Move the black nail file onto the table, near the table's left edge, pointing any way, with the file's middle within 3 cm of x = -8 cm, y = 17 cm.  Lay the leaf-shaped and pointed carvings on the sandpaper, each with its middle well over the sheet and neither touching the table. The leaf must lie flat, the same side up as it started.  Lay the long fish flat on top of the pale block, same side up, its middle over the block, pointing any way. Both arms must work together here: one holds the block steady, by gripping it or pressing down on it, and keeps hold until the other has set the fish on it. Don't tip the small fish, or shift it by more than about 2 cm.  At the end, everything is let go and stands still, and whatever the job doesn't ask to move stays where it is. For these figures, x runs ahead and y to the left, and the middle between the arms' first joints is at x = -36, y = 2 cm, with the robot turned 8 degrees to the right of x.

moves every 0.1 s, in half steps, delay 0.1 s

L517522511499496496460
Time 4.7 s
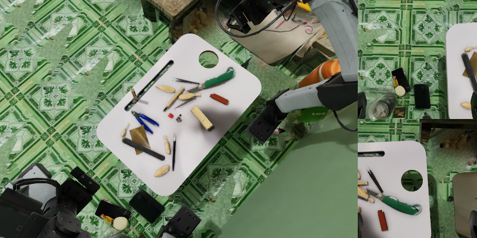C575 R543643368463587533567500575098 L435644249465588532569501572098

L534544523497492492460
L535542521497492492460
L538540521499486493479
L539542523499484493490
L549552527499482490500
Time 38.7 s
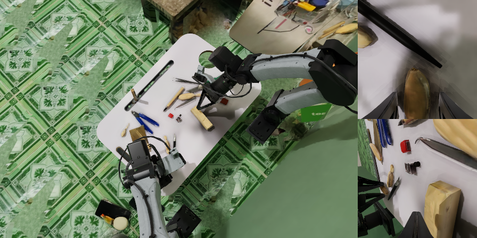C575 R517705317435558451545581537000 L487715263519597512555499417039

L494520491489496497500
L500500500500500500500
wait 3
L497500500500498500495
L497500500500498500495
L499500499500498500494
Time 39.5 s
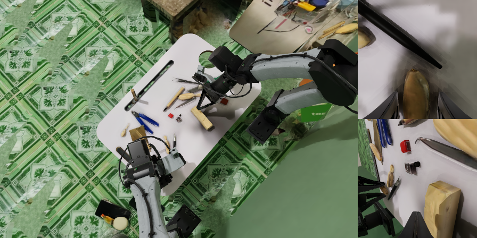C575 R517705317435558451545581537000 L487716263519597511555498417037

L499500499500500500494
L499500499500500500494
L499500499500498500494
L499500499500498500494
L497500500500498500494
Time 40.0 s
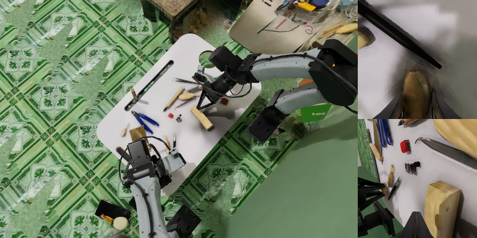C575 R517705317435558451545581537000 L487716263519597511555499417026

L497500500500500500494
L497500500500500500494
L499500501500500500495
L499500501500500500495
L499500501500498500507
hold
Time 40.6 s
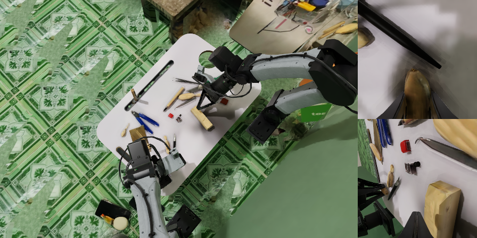C575 R517705317435558451545581537000 L487716263519597511555499416023

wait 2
L491480517508498503500
L486460534518500507500
L480434542521508507500
L474414548520518509500
L460430562513524507500
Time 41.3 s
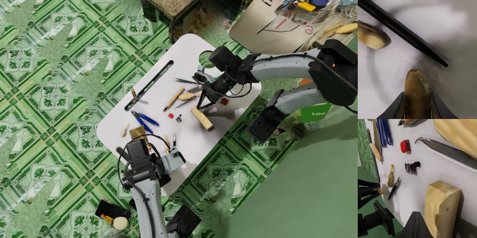C575 R517705317435558451545581537000 L487712265518597516554504416023

L446454573510526507500
L439478575500528506500
L457490548497522503500
L454494554499522504500
L449494559499524504500
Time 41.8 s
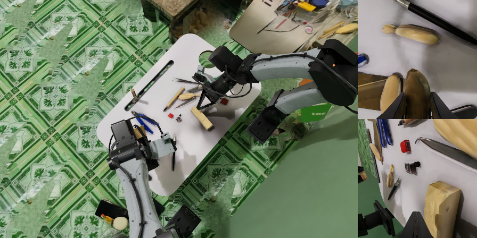C575 R517705317435558451545581537000 L478703278518597517540508409023

L437496570497526506500
L440506565496526504500
L445514558497524506500
L450518546497522506500
L462514530496516504500
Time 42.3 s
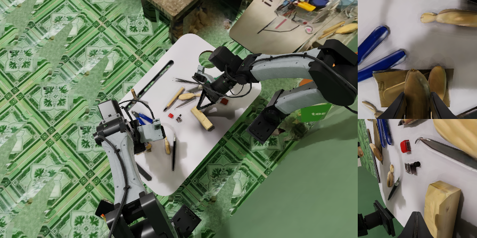C575 R517705317435558451545581537000 L470704290519597512526507404023

L467518518496512504500
L470522513496508504500
L473526510493506504500
L473524510494504506500
L473520510496504504500
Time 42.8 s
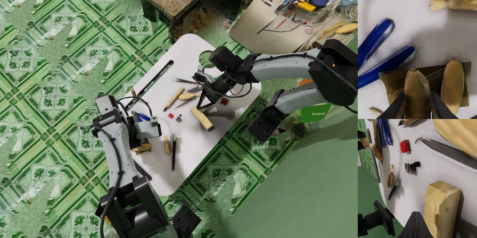C575 R517705317435558451545581537000 L467708293520598509519505402023

L476518507496502504500
L477520508
L479522507496500504500
L480520506
L482514504
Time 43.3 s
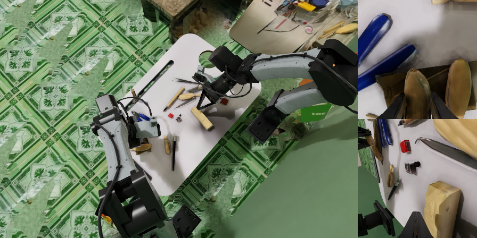C575 R517705317435558451545581537000 L466711294521598507517503402023

L482510504
L482508504
L482508504
L482508504
L482508504
L483506503
L489502503
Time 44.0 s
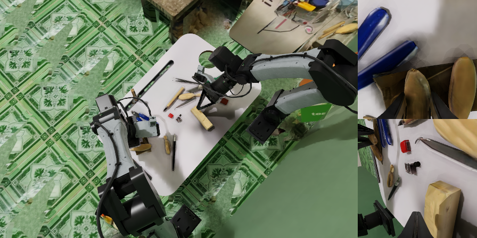C575 R517705317435558451545581537000 L465713294520598505517502402023

L494500503
hold
hold
hold
hold
hold
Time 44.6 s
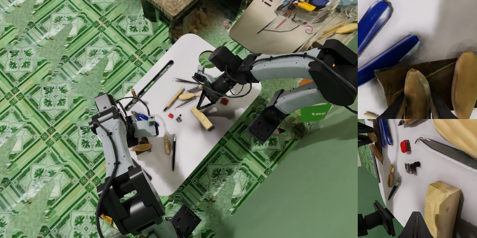C575 R517705317435558451545581537000 L464713294519598505517502402023

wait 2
L500504497499500499500
L501510496496500499500
L501512496
L501510499496502499500
L501508496497502497514
L503508497497500497509
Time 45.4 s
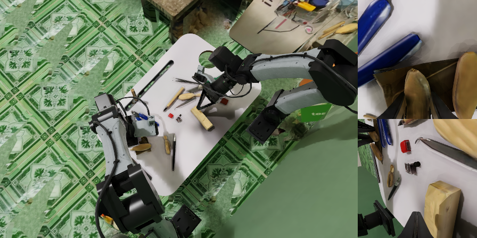C575 R517705317435558451545581537000 L464714294519598504517501401026

L501506496
L501502496
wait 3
L496472513508500503500
L489446528517500509500
L490436527520486506500
L496432516518472502500
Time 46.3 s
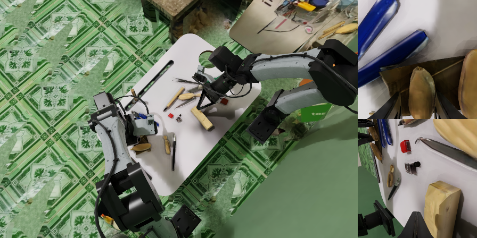C575 R517705317435558451545581537000 L463714296519598505517502401033

L507438507516460499500
L518448499514452494500
L533464490513448490500
L543474483510448487500
L548478483509448486500
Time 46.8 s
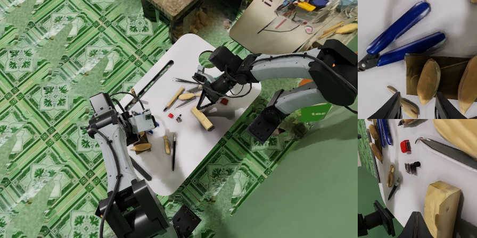C575 R517705317435558451545581537000 L462705297514597519539512409033

L550480485510448484500
L554482486510448484495
L555484485509448483495
L555486485509448483500
L554488483509448483500
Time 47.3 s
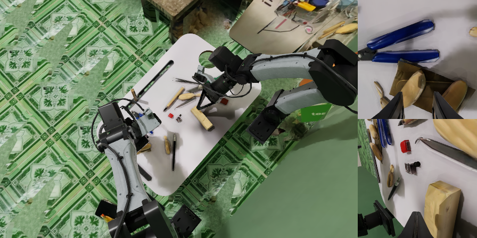C575 R517705317435558451545581537000 L468704295511595528566514426029

L552488485509448483500
L551490483507448484500
L547492482507448484500
L544494479506446486500
L541494479506446489500
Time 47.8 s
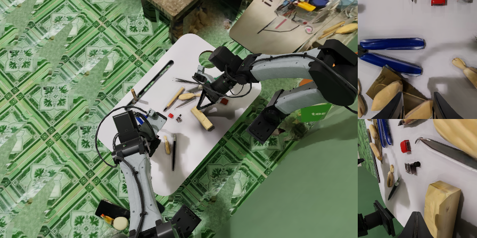C575 R517705317435558451545581537000 L476703293509592537586512450029

L540494480506446489500
L537496480506446489500
L534498478506444489500
L534502478506444489500
L531502478507444487500
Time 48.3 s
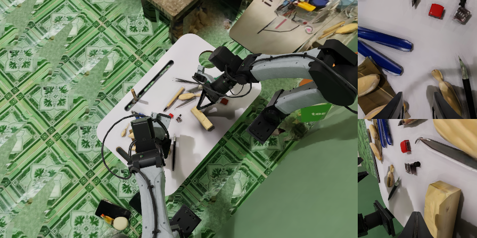C575 R517705317435558451545581537000 L482703291503591542596508475029

L530506479509442489500
L527510479507444490500
L517508483504456493500
L507510484503462494500
L503512489506468497500
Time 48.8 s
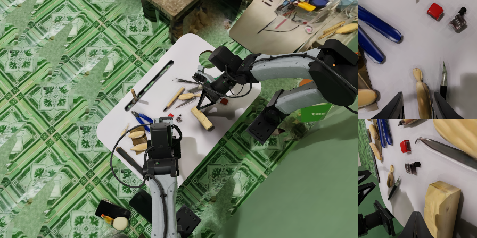C575 R517705317435558451545581537000 L489704289496589545600502505029

L507516487506472497500
L506514486503478497500
L504514487501484499500
L503516489503490500500
L504522487500494500500
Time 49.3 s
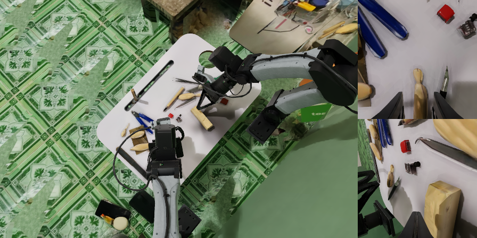C575 R517705317435558451545581537000 L489706289492588546598499519029

L504520484
L504516487
L504512487
L504512487
L504512487
L504512487
L504512487
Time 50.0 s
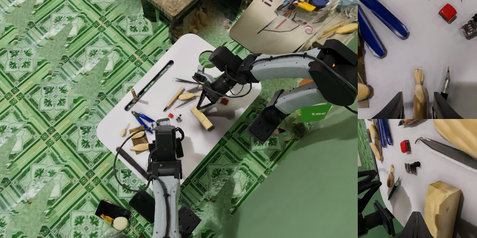C575 R517705317435558451545581537000 L489708289492588546598499520029

L504508490
L503502494
hold
hold
hold
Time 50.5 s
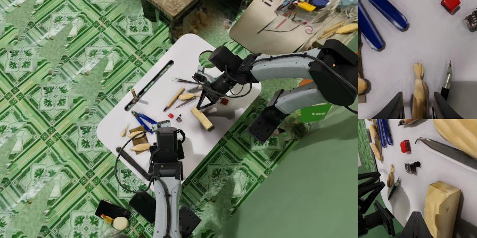C575 R517705317435558451545581537000 L489709287491589545598499521029

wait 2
L500496503
L500496503
L500496503
L500502500500500500500
L501508499497498500500
L501510499
L500516497493498499500
L499522496493496499500
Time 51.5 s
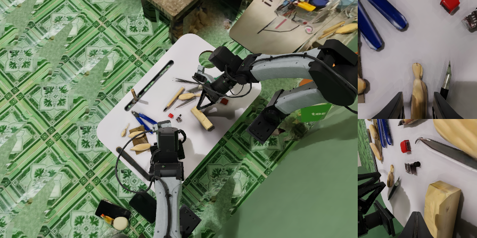C575 R517705317435558451545581537000 L490709287491589545598499521029

L500522497493498499500
L500522497493496499500
L500524497492496497500
L500522497493498499500
L501520499493498499500
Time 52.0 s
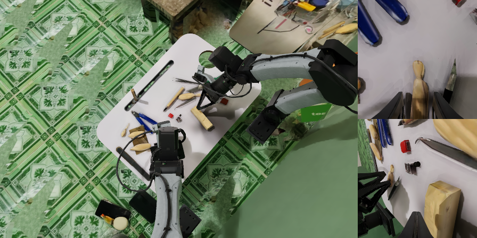C575 R517705317435558451545581537000 L490713287491590542597499523029

L501522499493500499500
L500522497493500499500
L500520497493500499500
L500522494492500500500
L500522494492500500500
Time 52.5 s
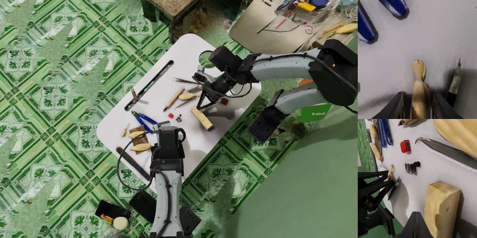C575 R517705317435558451545581537000 L490715287491591540597500524029

L500500500500500500500
hold
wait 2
R497514500497500497500 L500502500500500500495
R496528501497500494500 L500502500500500500495
R499536499494500491500 L500502500500500500494
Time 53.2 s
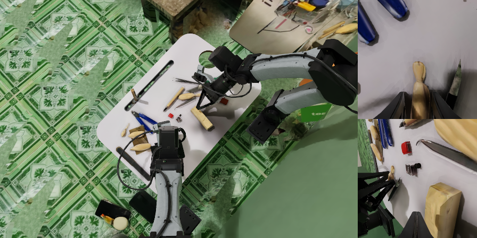C575 R517705317434558452544582537000 L490715287490591540597500524025

R504536496493498490500 L501502499500500500494
R507532493492498489500 L501502499499500499494
R507528493492498489500 L501502499499500499494
R507524493494498491500 L501500499499500499494
R509530494496500487500 L501500499499500499494
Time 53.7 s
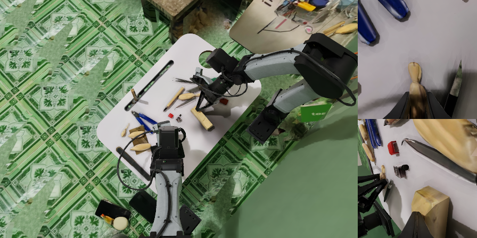C575 R517709317437558448547582533000 L489715287490591540597500524016

R511536494496500484500 L501500499499500499494
R516540496496500482500 L501500499499500499495
R518544496497502480500 L501500499499500499507
R517544497500502480500
R518544499503502480500
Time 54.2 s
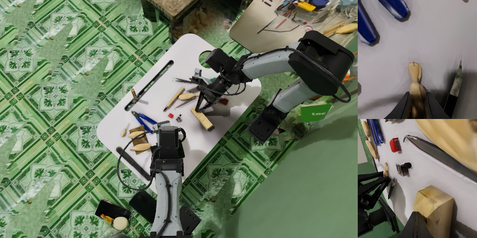C575 R516709316437554445546584529000 L489715287490591540597500524015

R520544500504502479500
R518544502506504480500
R518544502506504480500
R520544500506504480500
R520544500506504480500
R520544500506504480500
R520544500506504480500
R520544500506504480500 L500472520511500500500
R520544500506504480500 L500442537521500502500
R520544500506504480500 L504416538525494500500
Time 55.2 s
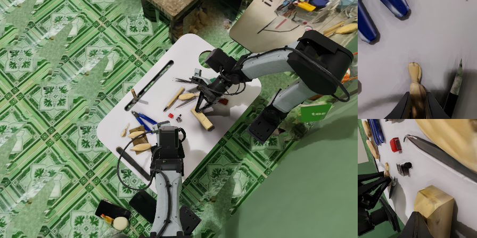C575 R516709316437554444546584529000 L489715287490591540597500524015

R520544500506504480500 L507396538528486500500
R520544500506504480500 L534414540521480499500
R520544500506504480500 L552438547514474500500
R520544500506504480500 L558458547508472500500
R520544500506504480500 L558476547504466499500
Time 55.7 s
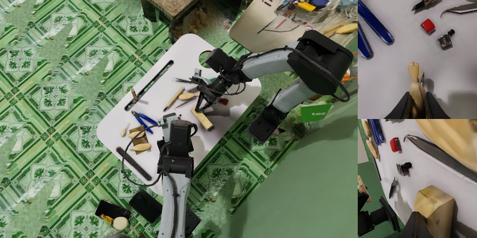C575 R516709316437554444546584529000 L496701292489587548596496528015

R520544500506504480500 L558486547503464500500
R520544500506504480500 L561490550503464500500
R520544500506504480500 L562490551504464499500
R520544500506504480500 L565490551504464499500
R520544500506504480500 L555492547507468499500
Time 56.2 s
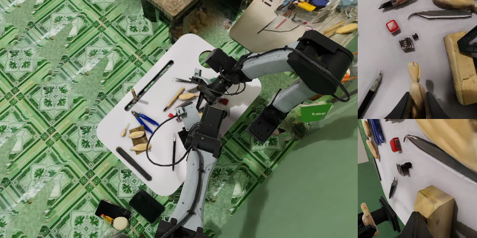C575 R516709316437554444546584529000 L512700299482590540589498545015

R520544500506504480500 L549500544507472499500
R520544500506504480500 L542506537506474500500
R520544500506504480500 L539510534504478501500
R520544500506502480500 L525508526504484501500
R520544500506504480500 L514512520504488501500
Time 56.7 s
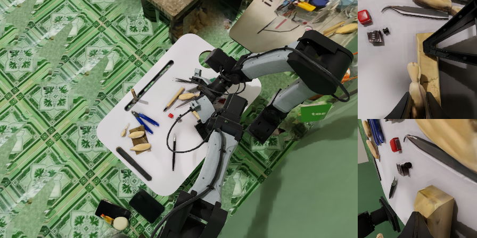C575 R516709316437554444546584529000 L523701305478591536582498557015

R518544502506504480500 L508516517503490503500
R520544500506504480500 L510520516501494504500
R520544500506504480500 L510520513500496506500
R520544500506504480500 L508514511500496506500
R520544500506504480500 L504514513503498506500
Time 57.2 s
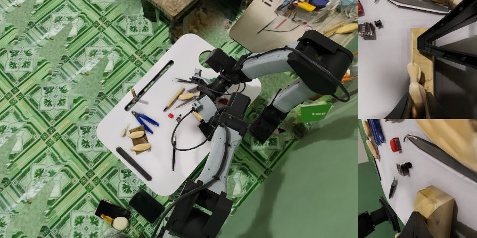C575 R516709316437554444546584529000 L524705306476591533579499561015

R520544500506504480500 L504514513
R520544500506504480500 L501516513503500506500
R520544500506504480500 L501516510
R520544500506504480500 L500514508
R520544500506504480500 L501508510
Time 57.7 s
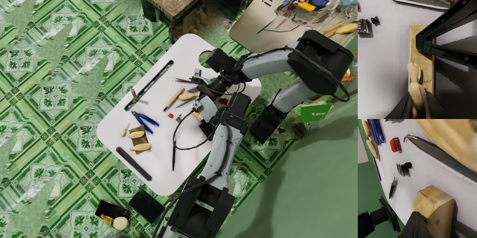C575 R516709316437554444546584529000 L525707306475591532579500562015

R520544500506504480500 L501506510
R520544500506504480500 L501504510
R520544500506504480500 L501504510
R520544500506504480500 L501506510
R520544500506504480500 L501504510
R520544500506504480500 L501504510
R520544500506504480500 L500506511
R520544500506502480500 L500504511
R520544500506504480500 L501506510
R520544500506504480500 L501506510
R520544500506504480500 L501504510
R520544500506504480500 L501504510
R520544500506504480500 L501506510
R520544500506504480500 L501506510
R520544500506504480500 L501504510
R520544500506504480500 L501504510
R520544500506504480500 L501506510
R520544500506504480500 L500504511
R520544500506504480500 L501504510
R520544500506504480500 L501506510
R520544500506504480500 L501506510
R520544500506504480500 L501504510
R520544500506504480500 L504506513
R520544500506504480500 L507508516
R520544500506504480500 L507508516
R520544500506504480500 L506504517
R520544500506504480500 L504500516506500503500
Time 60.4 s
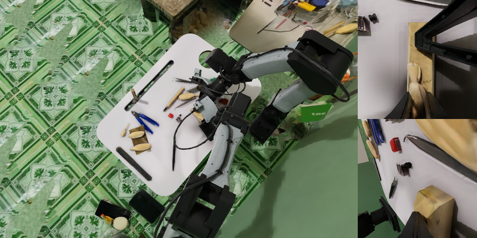C575 R516709316437554444546584529000 L525708306475592531579501562015

R520544500506504480500 L504500516506500503500
R520544500506502480500 L504500516506500503500
R520544500506502480500 L504500516506500503500
R520544500506504480500 L504500516506500503500
R518544502506504480500 L504500516504500504500
R520544500506504480500 L503500514504500504500
R520544500506504480500 L503500511
R520544500506504480500 L500500508
R520544500506504480500 L501502507
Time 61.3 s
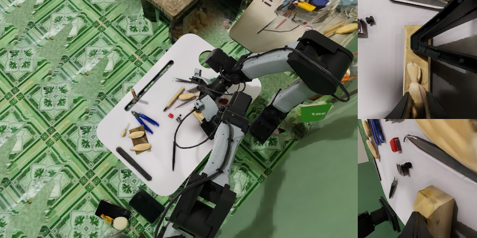C575 R516709316437554444546584529000 L526708307475591532578500562015

R520544500506504480500 L501502507
R520544500506504480500 L501502507
R520544500506504480500 L501502507
R520544500506504480500 L501502507
R520544500506504480500 L501502507
R520544500506504480500 L500502506
R520544500506504480500 L500500506
R520544500506504480500 L500498506
R520544500506504480500 L501498504
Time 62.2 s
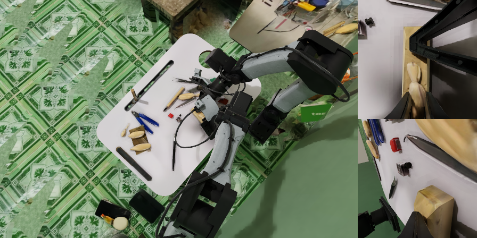C575 R516709316437554444546584529000 L526708307473591532578501562015

R520544500506504480500
R520544500506504480500
R520544500506504480500 L500506500
R520544500506504480500 L500512500499500501500
R520544500506504480500 L499512499499502501514
R520544500506504480500 L499510496496502501514
R520544500506504480500 L497506497499500501508
